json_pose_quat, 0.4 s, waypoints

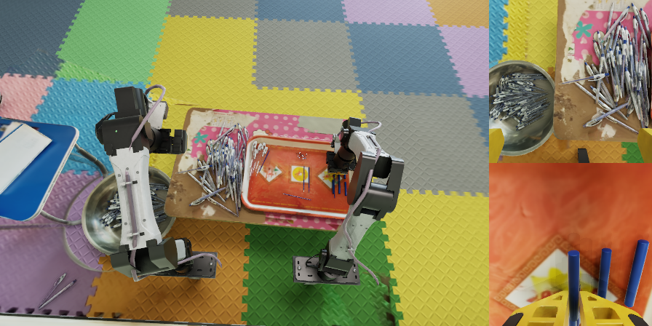R 349 -288 29, 1 0 -100, -7 -100 0, 6. L 273 274 317, 48 -1 -88, -1 -100 1, 94. Camera -132 35 984, 46 1 -89, 4 -100 1
{"right": {"position": [0.349, -0.288, 0.029], "rotation": [0.002, -0.999, 0.033, -0.007], "gripper": 0.006}, "left": {"position": [0.273, 0.274, 0.317], "rotation": [0.007, 0.969, -0.004, 0.248], "gripper": 0.094}}

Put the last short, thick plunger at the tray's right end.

{"right": {"position": [0.348, -0.289, 0.014], "rotation": [0.003, -0.999, 0.034, 0.007], "gripper": 0.000}, "left": {"position": [0.274, 0.274, 0.317], "rotation": [0.006, 0.969, -0.004, 0.249]}}
